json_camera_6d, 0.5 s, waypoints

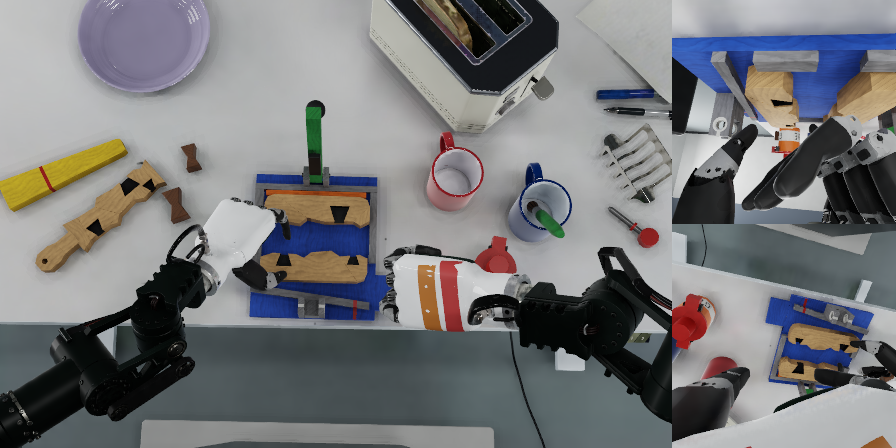R 93 78 1034, -13 12 98, -97 19 -15, 47, tips -51 99 198, -57 165 213, -54 106 159, -75 108 152, -95 111 146. L -71 42 1224, 74 27 62, 12 -95 28, 45, tips 34 104 189, 38 180 197, 42 129 142, 58 138 132, 77 145 123. Camera 1260, 0 -22 -97
{"right": {"position": [0.093, 0.078, 1.034], "rotation": [0.203, 0.975, -0.089, -0.970, 0.188, -0.155], "gripper": 0.047, "thumb": [-0.051, 0.099, 0.198], "index": [-0.057, 0.165, 0.213], "middle": [-0.054, 0.106, 0.159], "ring": [-0.075, 0.108, 0.152], "little": [-0.095, 0.111, 0.146]}, "left": {"position": [-0.071, 0.042, 1.224], "rotation": [-0.667, 0.130, 0.733, 0.118, -0.954, 0.276], "gripper": 0.045, "thumb": [0.034, 0.104, 0.189], "index": [0.038, 0.180, 0.197], "middle": [0.042, 0.129, 0.142], "ring": [0.058, 0.138, 0.132], "little": [0.077, 0.145, 0.123]}}

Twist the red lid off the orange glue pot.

{"right": {"position": [0.193, 0.055, 1.135], "rotation": [-0.078, 0.976, -0.201, -0.972, -0.119, -0.201], "gripper": 0.044, "thumb": [-0.051, 0.100, 0.197], "index": [-0.057, 0.165, 0.213], "middle": [-0.054, 0.106, 0.159], "ring": [-0.075, 0.108, 0.152], "little": [-0.095, 0.111, 0.146]}, "left": {"position": [-0.089, -0.045, 1.215], "rotation": [-0.695, 0.200, 0.691, 0.220, -0.855, 0.469], "gripper": 0.051, "thumb": [0.034, 0.104, 0.189], "index": [0.038, 0.180, 0.197], "middle": [0.042, 0.129, 0.142], "ring": [0.058, 0.138, 0.132], "little": [0.077, 0.145, 0.123]}}
